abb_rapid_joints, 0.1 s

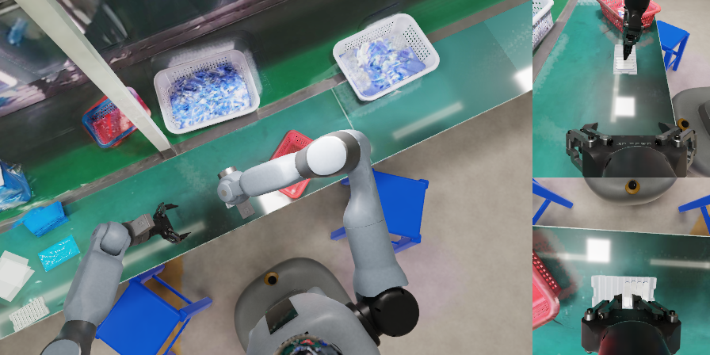R joints -135 -73 72 93 -5 9 -43, 481 -81 23, 15 -1 -99, 10 100 0, 17. L joints -33 -47 96 -77 -53 0 49, 499 123 50, -5 -57 -82, -100 9 0, 103. Camera 229 -44 1303, 19 -12 -98, -55 -84 0
T_ROB_R: MoveAbsJ [-135.5,-72.9,72.1,92.6,-5.3,9.2,-42.6], vmax, fine, tool0;
T_ROB_R: g_MoveTo 16.8;
T_ROB_L: MoveAbsJ [-33.2,-46.8,95.8,-77.3,-52.6,-0.4,48.8], vmax, fine, tool0;
T_ROB_L: g_MoveTo 103.2;

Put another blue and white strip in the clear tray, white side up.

T_ROB_R: MoveAbsJ [-133.7,-71.6,72.5,93.7,-3.0,9.2,-43.9], vmax, fine, tool0;
T_ROB_R: g_MoveTo 17.1;
